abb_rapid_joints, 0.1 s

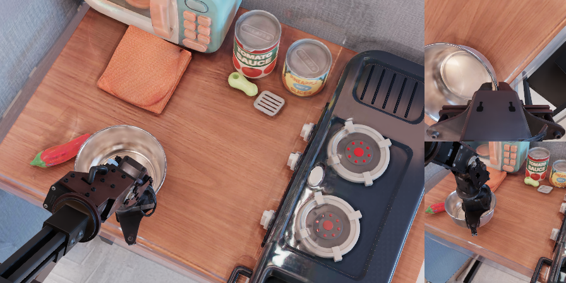R joints 1 -10 52 9 40 46, 212 23 69, 13 10 -99, -78 -60 -17, 8. Camera 38 -182 854, 35 18 -92, 45 -89 0
MoveAbsJ [1.0,-9.7,51.9,9.2,39.9,45.9], vmax, fine, tool0;
g_MoveTo 7.6;

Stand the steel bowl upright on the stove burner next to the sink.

MoveAbsJ [-8.2,-9.9,49.4,8.4,42.0,47.3], vmax, fine, tool0;
g_MoveTo 0.0;
